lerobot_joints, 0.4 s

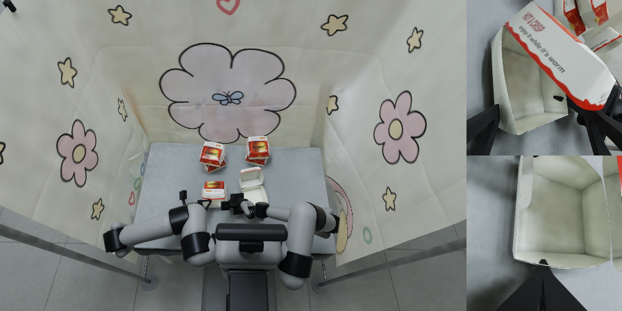R joints -20 37 -76 -107 -17 23 -8, 315 77 24, 34 64 -68, 88 3 47, 0. L joints 3 88 -53 -119 95 -14 -30, 295 188 60, 63 -68 -37, -13 -56 82, 83. Camera -169 44 1326, 51 1 -86, 2 -100 0
{"right_j1.pos": -20.3, "right_j2.pos": 37.4, "right_j3.pos": -76.0, "right_j4.pos": -107.1, "right_j5.pos": -17.4, "right_j6.pos": 22.5, "right_j7.pos": -7.6, "right_grip.pos": 0, "left_j1.pos": 3.5, "left_j2.pos": 87.5, "left_j3.pos": -52.8, "left_j4.pos": -119.2, "left_j5.pos": 94.9, "left_j6.pos": -14.5, "left_j7.pos": -30.0, "left_grip.pos": 92}

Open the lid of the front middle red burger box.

{"right_j1.pos": -20.4, "right_j2.pos": 37.7, "right_j3.pos": -76.1, "right_j4.pos": -107.2, "right_j5.pos": -17.5, "right_j6.pos": 23.0, "right_j7.pos": -7.5, "right_grip.pos": 0, "left_j1.pos": 3.6, "left_j2.pos": 87.9, "left_j3.pos": -52.6, "left_j4.pos": -119.0, "left_j5.pos": 95.2, "left_j6.pos": -14.6, "left_j7.pos": -29.6, "left_grip.pos": 93}
